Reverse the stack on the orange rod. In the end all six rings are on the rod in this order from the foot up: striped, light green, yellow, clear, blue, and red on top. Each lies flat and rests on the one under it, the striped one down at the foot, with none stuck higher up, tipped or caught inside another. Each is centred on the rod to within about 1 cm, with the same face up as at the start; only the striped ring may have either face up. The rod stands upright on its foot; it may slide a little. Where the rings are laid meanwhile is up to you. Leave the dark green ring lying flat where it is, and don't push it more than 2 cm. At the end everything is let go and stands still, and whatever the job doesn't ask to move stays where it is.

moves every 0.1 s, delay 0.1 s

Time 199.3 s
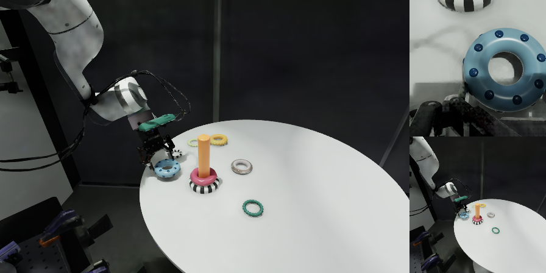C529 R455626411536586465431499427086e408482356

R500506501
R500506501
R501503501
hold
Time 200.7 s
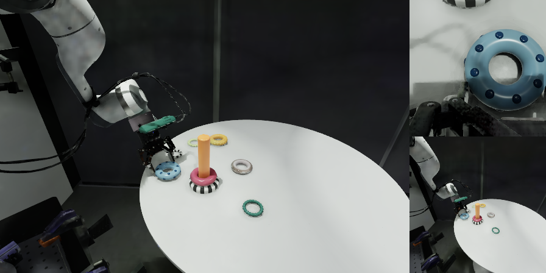C529 R455624413536586465431500427088e407482356

R511470495497500497500
R525483490496500496500
R531489488496500496500
R531493488496500496500
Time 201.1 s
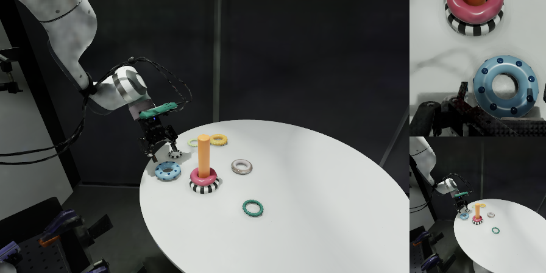C529 R463614409541582461431499427088e406478353

R529495489496500496500
R526497491496500496500
R523499492497500497500
R519499494498500497500
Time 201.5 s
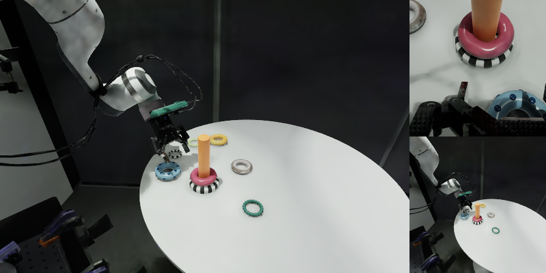C529 R475613405545578456431499428088e408480353

R510499497
R508500498
R509500497499500499500
R511500496498500498500
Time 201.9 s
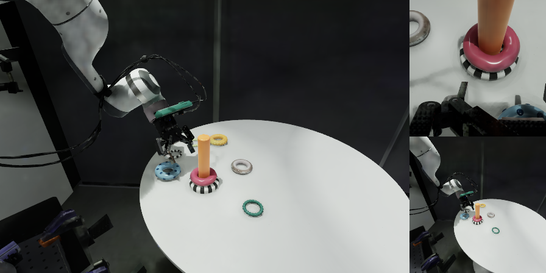C529 R479612404546577455431500428088e409480354

R509501497
R507501498
R508500497499500499500
R508501498
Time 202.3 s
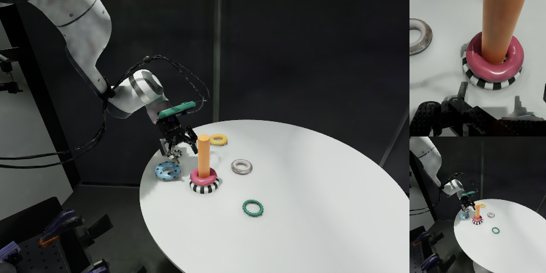C529 R482612402547575454431499428088e409481354

R507501498
R504501499
R502500499
hold
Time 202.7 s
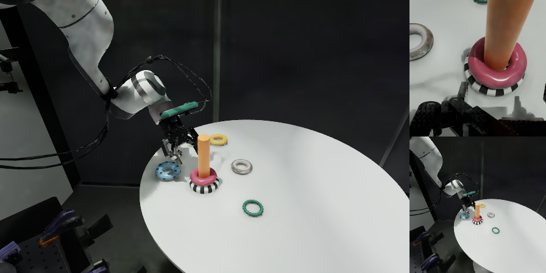C529 R483612402548574453431499428088e410482355

hold
R505511497
R509520494
R512524493
R508512497
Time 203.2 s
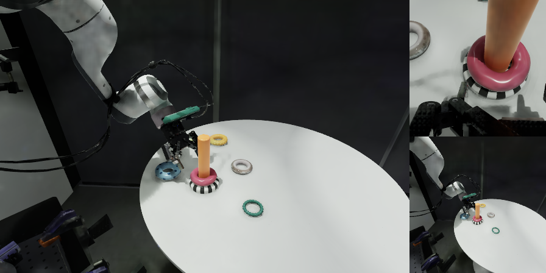C529 R486618399547575453431499428088e412484355

R506504498
R506505495
R508509493
R507509495
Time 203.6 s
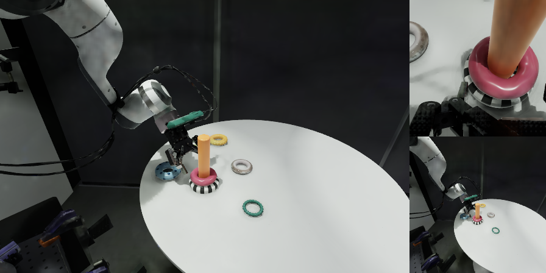C529 R489621398548574453431499428088e414486356

R505505496
R504504497
R505504496
R506503495
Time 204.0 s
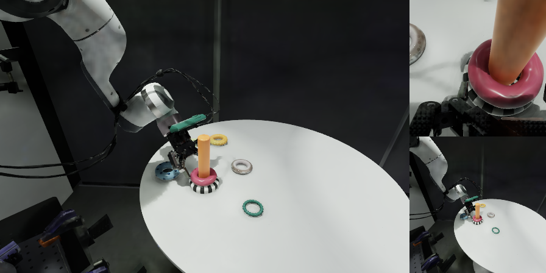C529 R491622396548574453431499428088e415487356

R505502497
R502501498
hold
R500501499500500499489
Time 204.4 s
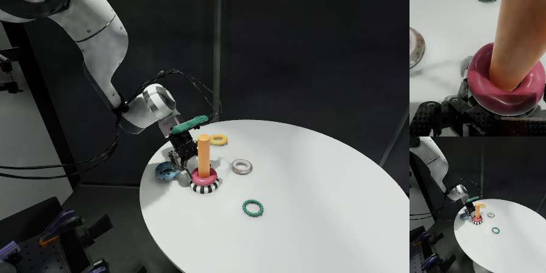C529 R492622395548574453431499428087e415487356

R500501500500500499489
R500501500500500500490
hold
hold
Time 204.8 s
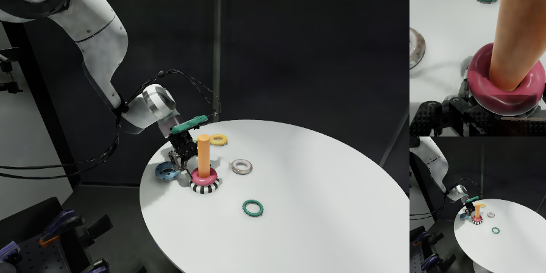C529 R492622395548574453431500428086e415485355

hold
R500483499
R501465499
R501444499
R499440499
R498443498
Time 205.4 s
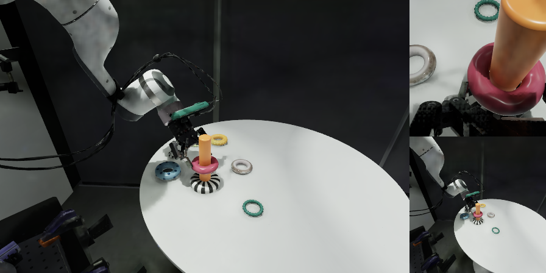C529 R493604396548574454431500428086e411478349

R499444498
R499443498
R499443498
R497458510
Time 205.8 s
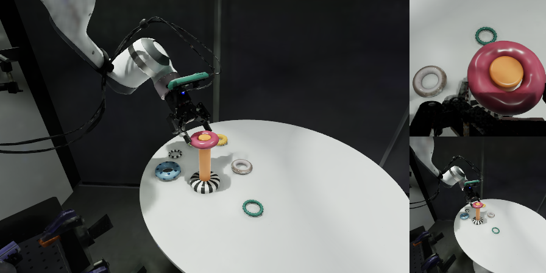C529 R493580395548574454431500428086e405470342

R496472522
R495493532
R496502534499502500490
R497506530
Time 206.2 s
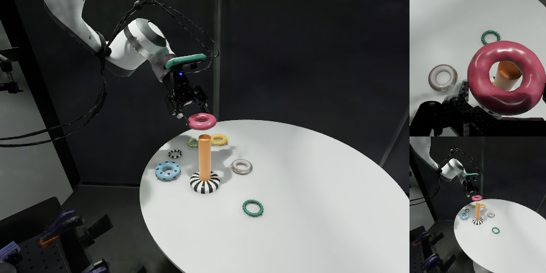C529 R491575406548575454431500428086e404471344

R497510528
R496516526
R496519526499501499490
R498523521
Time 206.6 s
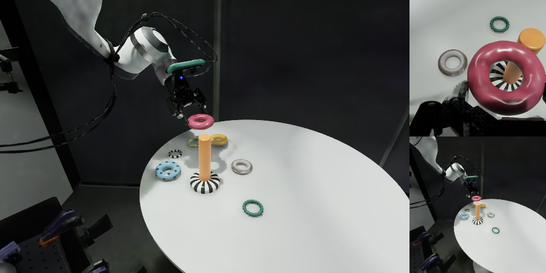C529 R489584419547574453430499429086e408480353

R498526517500502500490
R499528513
R500529513
R499530511500501499490
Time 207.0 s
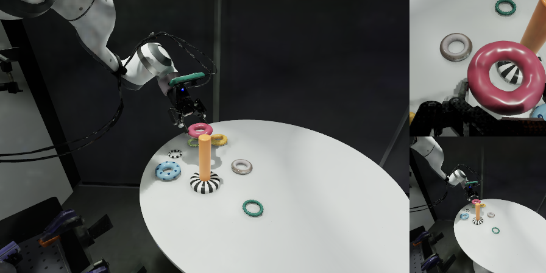C529 R489595423546575452429499430086e410488360

R498530510
R500530511
R501529511500501499490
R500529510
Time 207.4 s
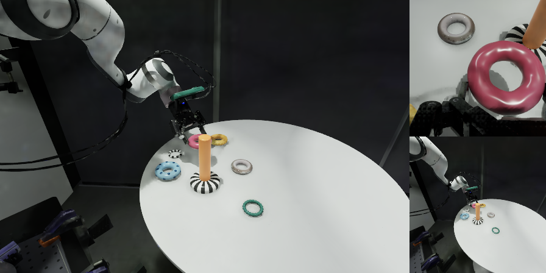C529 R488609427546575452428499431086e412497366

R500528509
R500523507
R501517505500501499490
R501513504
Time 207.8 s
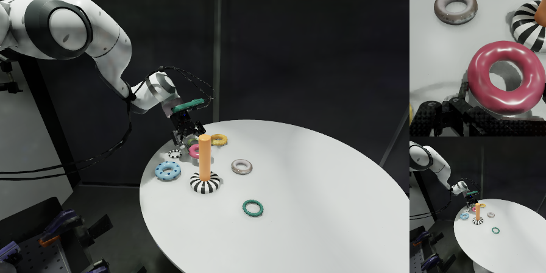C529 R487621429546574451427500432086e413505370

R501505504
R500504502
R500505501
R500508501
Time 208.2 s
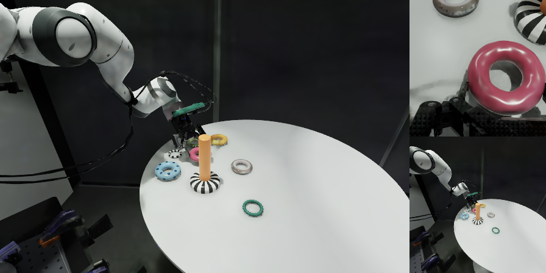C529 R487625430545574451427500432086e414509371

R501507502
R501504502
R500504502
R500505502
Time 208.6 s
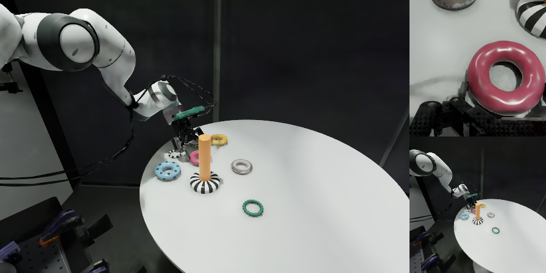C529 R487628430545574451427500432086e414511372

R501502502
R501499501
R501499501500500500514
hold
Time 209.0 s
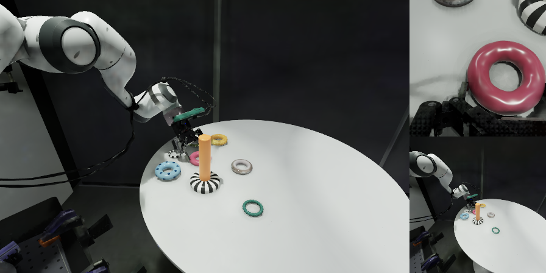C529 R487628430546574451427500432086e414512372

hold
hold
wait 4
R496485502
R493472505
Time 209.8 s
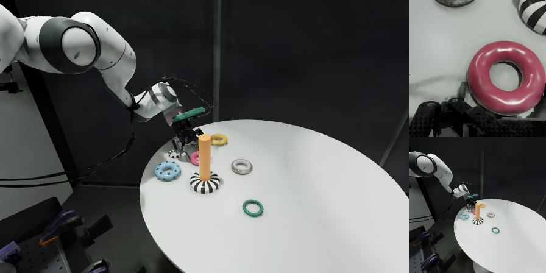C529 R487625431546574451427500432088e412510372

R480465511498498498500
R470471513496496496500
R464487513494495494500
R467494512495495494500
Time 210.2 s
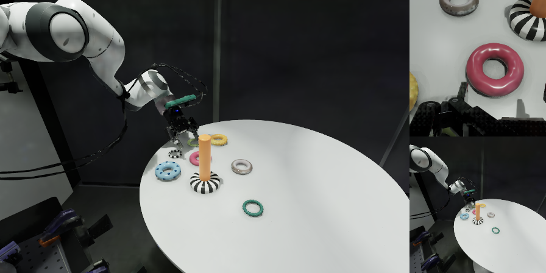C529 R476615437551570450430499428088e407506373

R474498510496495495500
R476501510497495495500
R476504509497496495500
R478505509497497496500
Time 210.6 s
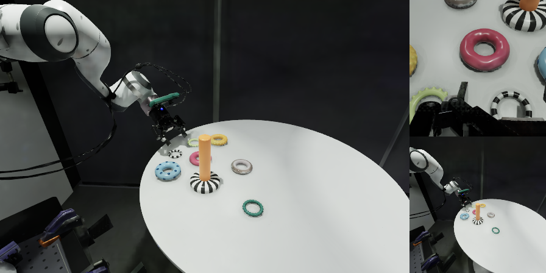C529 R465616441559564450435500424088e400507376

R484503507497498497500
R490502507498498497500
R491503505499498498500
R492504504499498498500
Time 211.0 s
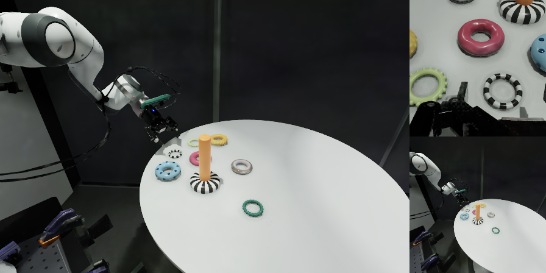C529 R459617443562560450438499422088e396510378

R494502503
R495502503499499498500
R495502503
R494502503499499498500
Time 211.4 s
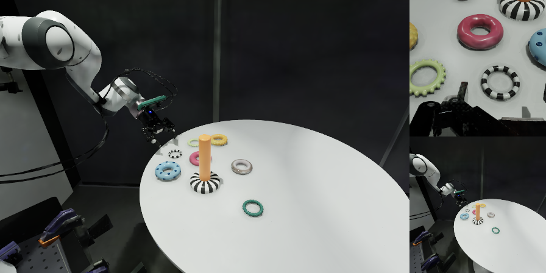C529 R456618444564558450439499421088e394512379

R495502503
R498501502
hold
hold
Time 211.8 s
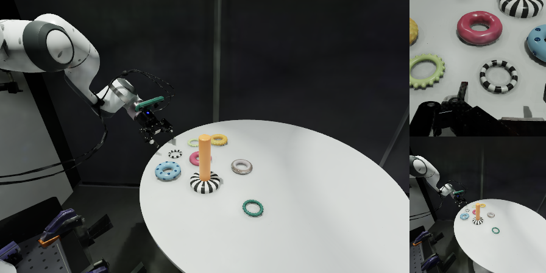C529 R455619445565558450439499421088e393513380

hold
hold
R507507494
R513512489
R516515489
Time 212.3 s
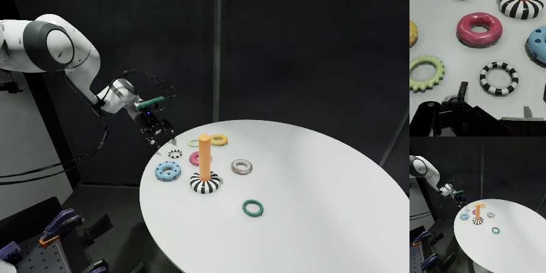C529 R458622442565557450439499421088e394513380

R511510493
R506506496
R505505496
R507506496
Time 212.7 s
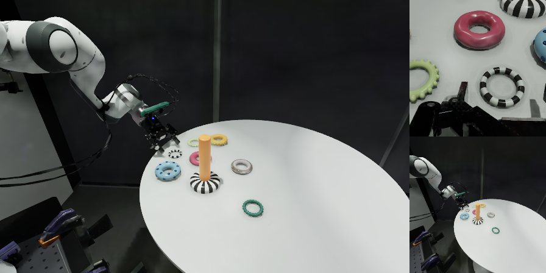C529 R461624440565557450439499421088e396513379

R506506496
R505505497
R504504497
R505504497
